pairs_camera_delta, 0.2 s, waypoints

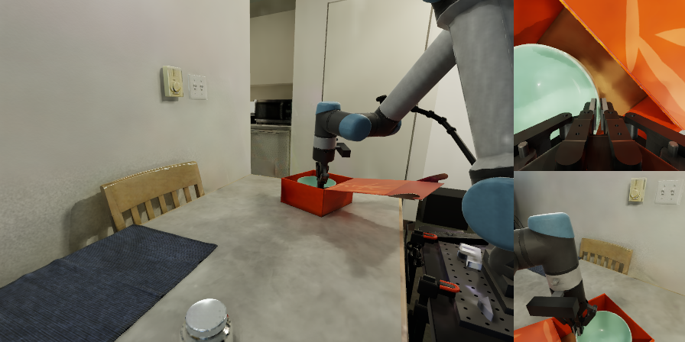R 234 58 925, 1 92 39, -5 39 -92, 5. Camera 374, 0 -97 -25

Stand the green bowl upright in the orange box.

position x=+0 y=+4 z=-1 rotation rx=+0.3 ry=+0.3 rz=-0.3 grip=-1
